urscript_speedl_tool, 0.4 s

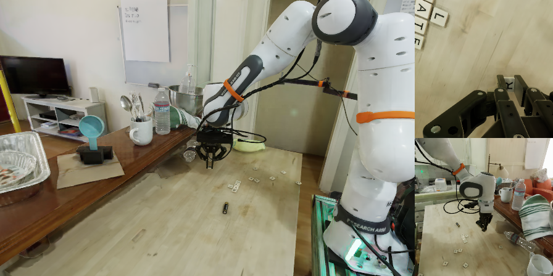R 29 471 822, -1 100 -2, -100 -1 1, 17. Camera 525, 2 39 92, 100 -4 0

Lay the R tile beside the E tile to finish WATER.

speedl(in_tool([0.025, -0.078, 0.001, 0.00, 0.00, -1.81]), a=5)
rq_move(254)
